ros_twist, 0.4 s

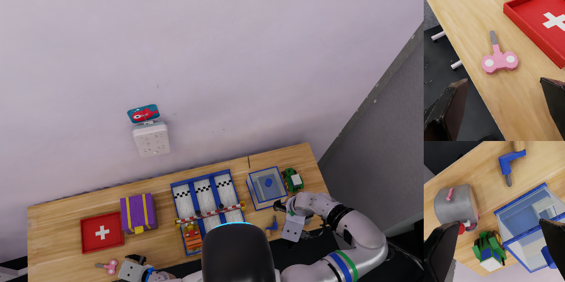R 242 -200 107, 14 5 -99, 32 94 10, 76. L 110 308 29, 30 81 -50, 94 -34 1, 67. Camera -32 31 1159, 44 -1 -90, -5 -100 -1

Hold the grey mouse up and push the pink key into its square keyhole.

right_twist: {linear: {x: 0.007, y: -0.058, z: -0.032}, angular: {x: -0.14, y: -0.11, z: 0.19}}
right_gripper: {position: 0.076}
left_twist: {linear: {x: 0.000, y: 0.000, z: 0.000}, angular: {x: 0.00, y: 0.00, z: 0.00}}
left_gripper: {position: 0.067}
